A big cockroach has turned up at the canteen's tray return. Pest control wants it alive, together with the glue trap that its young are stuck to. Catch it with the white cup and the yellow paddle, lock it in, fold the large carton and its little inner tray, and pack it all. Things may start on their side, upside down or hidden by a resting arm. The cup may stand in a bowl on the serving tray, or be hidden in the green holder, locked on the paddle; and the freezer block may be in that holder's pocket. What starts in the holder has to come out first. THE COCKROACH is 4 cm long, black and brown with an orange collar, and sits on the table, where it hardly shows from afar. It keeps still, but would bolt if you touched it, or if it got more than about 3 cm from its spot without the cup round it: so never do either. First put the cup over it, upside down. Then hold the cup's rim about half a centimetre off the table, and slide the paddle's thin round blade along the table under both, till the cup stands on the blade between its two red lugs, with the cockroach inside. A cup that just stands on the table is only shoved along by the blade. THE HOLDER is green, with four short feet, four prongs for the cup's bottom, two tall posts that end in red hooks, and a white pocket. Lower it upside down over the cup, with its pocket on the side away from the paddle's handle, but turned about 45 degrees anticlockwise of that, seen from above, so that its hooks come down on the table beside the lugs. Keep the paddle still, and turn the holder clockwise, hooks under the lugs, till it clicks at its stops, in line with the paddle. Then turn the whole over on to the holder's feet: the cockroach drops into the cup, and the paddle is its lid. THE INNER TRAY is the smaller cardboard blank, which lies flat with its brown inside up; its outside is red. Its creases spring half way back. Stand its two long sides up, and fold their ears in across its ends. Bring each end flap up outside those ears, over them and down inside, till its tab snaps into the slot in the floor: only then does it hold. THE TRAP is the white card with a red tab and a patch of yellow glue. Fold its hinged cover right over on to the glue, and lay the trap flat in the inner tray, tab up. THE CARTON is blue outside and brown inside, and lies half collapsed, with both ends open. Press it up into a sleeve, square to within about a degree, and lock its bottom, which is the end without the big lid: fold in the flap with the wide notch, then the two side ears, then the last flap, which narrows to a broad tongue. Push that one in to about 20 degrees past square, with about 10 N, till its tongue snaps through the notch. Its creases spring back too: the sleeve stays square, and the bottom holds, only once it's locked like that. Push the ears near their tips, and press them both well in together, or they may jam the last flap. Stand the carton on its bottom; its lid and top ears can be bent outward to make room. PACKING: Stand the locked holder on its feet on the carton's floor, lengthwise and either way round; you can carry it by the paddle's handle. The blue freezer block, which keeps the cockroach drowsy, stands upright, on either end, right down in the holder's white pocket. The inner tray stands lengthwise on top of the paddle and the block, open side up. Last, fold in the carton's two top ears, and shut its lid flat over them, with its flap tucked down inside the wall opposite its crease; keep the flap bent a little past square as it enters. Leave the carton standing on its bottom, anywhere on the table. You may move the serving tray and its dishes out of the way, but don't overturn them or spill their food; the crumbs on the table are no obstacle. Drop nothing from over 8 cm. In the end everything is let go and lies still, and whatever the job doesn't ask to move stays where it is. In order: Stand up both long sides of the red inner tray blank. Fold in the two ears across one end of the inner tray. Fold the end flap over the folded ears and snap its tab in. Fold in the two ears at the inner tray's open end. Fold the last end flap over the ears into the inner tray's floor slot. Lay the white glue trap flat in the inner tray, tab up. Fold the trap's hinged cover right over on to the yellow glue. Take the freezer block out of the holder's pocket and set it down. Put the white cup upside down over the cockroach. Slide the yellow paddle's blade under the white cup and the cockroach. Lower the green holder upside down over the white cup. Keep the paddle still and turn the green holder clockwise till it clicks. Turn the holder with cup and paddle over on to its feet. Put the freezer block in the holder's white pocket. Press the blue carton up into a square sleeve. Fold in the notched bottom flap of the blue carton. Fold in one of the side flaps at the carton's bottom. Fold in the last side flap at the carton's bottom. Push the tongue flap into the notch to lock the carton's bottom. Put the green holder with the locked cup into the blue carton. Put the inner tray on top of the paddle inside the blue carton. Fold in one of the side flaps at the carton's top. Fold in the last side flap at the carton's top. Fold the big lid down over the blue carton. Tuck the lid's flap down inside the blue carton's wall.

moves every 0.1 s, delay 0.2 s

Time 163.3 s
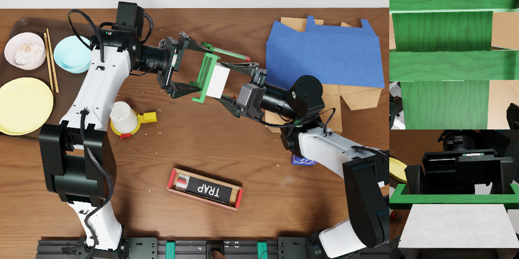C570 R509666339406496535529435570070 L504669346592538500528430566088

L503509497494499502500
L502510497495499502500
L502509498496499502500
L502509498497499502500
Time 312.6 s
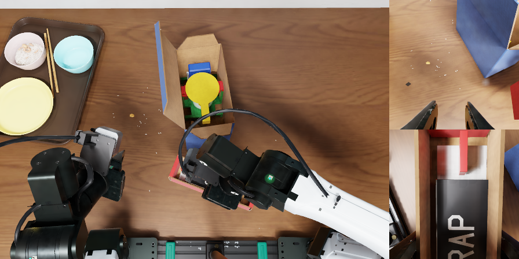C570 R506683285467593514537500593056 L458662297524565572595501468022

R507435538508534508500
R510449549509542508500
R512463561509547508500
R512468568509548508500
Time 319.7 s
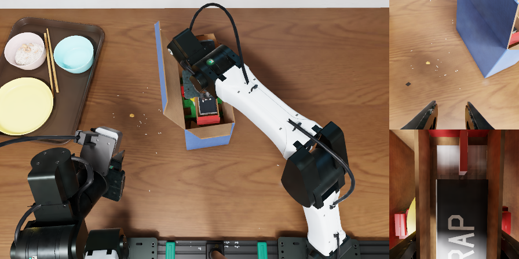C570 R502692349499593538599497510056 L458662297524565572595501468022

R499506495497498500500
R498506495497498500500
R498506495498498501500
R498506495498498501500
R499506494497498500500
R499506494497498500500
R499506494497498500500
R498506497498498500514
R498507499498499500514
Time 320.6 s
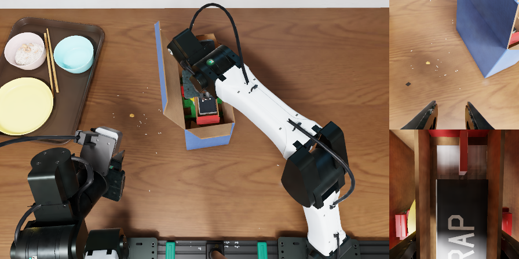C570 R502692349499592538600498510056 L458662297524565572595501468022

R498498497497498500509
R498490494497498500500
R497473496498498501500
R495459499
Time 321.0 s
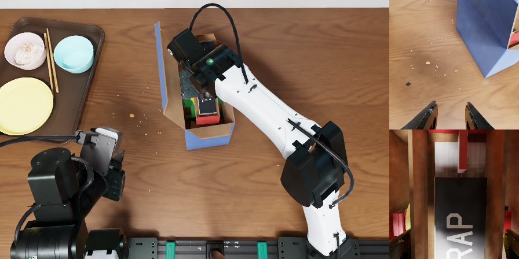C570 R503692348500593536599496510070 L458662297524565572595501468022

R491444498505496505500
R488436495509495508500
R493453483509492507500
R497466473509490506500
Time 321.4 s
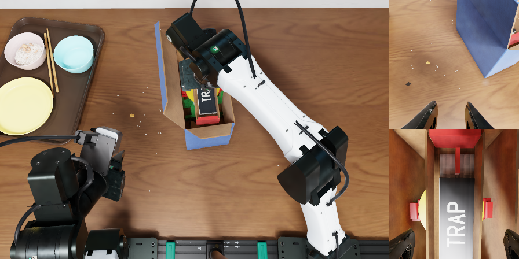C570 R503679348499593538599497510070 L458662297524565572595501468022

R501478460509487504500
R502485452510484503500
R504491447511483503500
R507494445511482502500
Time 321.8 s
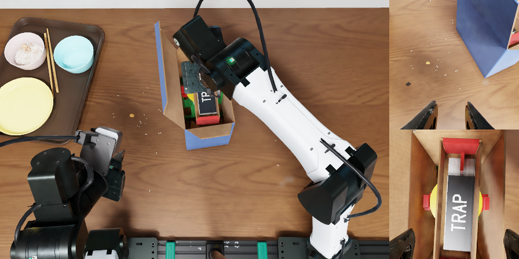C570 R503671342490588546599503516070 L458662297524565572595501468022

R508495445511482501500
R509496446512482501500
R509498446513482501500
R510499445513482501500
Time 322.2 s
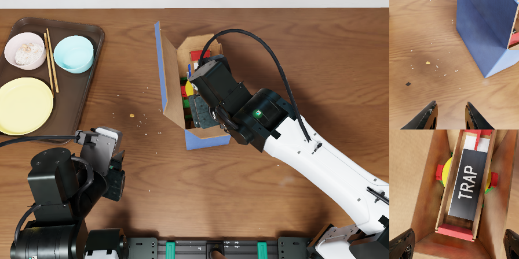C570 R505670326477581554594505532070 L458662297524565572595501468022

R510504442514481501500
R511509440514480501500
R509510460511487500500
R506509482509494500500
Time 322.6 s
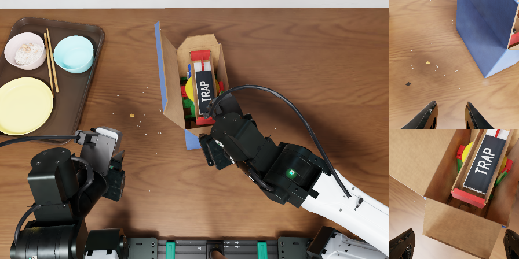C570 R509671305461571559585503553070 L458662297524565572595501468022

R503507496506498499500
R503507496503498498500
R501502495502498499500
R500500495
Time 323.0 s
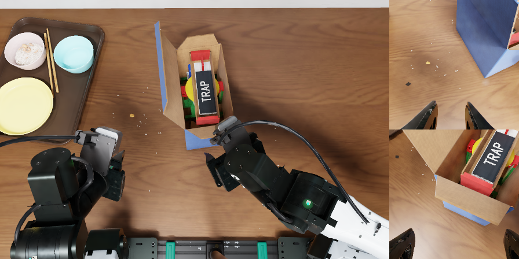C570 R510673302459567562583500555070 L458662297524565572595501468022

R500500495
R500500495502498500500
R500500495502497500500
R500500494502497500500
R499501494501497500500
R500501494
R499501494
R499501494501497500500
R499501494501497500500
R499501494501497499500
R499501494501497499500
R499501495501497500500
R499501494501497500500
R499501494501497499500
R499501494501497499500
R499501495501497500500
R499501495501497500500
R499501494501497499500
R499501494501497500500
R499501494501497500500
R499501494501497499500
R499504493502497499460
R499507492502496499460
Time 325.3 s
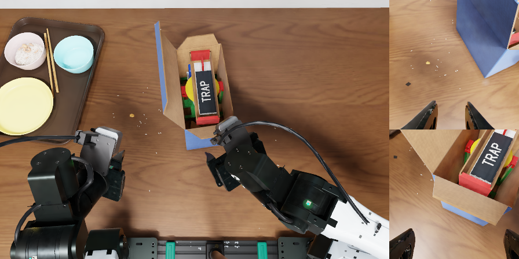C570 R510672302459567562583500555070 L458662297524565572595501468022

R500513492502496499460
R500516491502496499469
R499520496500497498482
R499523501498498497500
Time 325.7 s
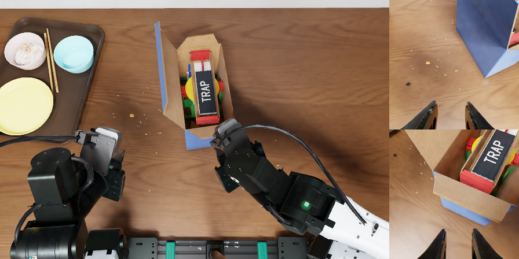C570 R510675301459566562583499556010 L458662297524565572595501468022

R497510513496500497500
R495500522494501495500
R492485526495501498500
R488473526497500501500
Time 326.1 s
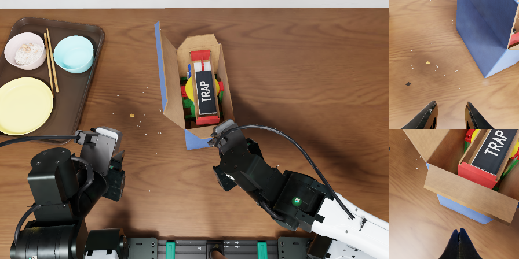C570 R511681305465571560585497553000 L458662297524565572595501468022

R490477525499500502500
R490481527500500502500
R491491528500501501500
R491496530501501501500
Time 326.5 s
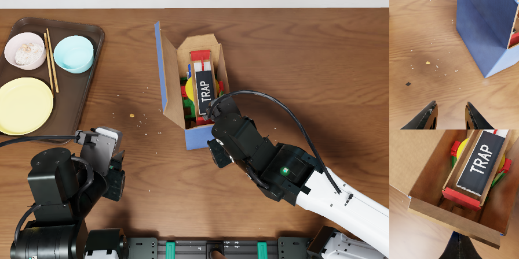C570 R509675316468573560587498549000 L458662297524565572595501468022

R493511524500501501500
R495522520500501500500
R497527512
R500534506
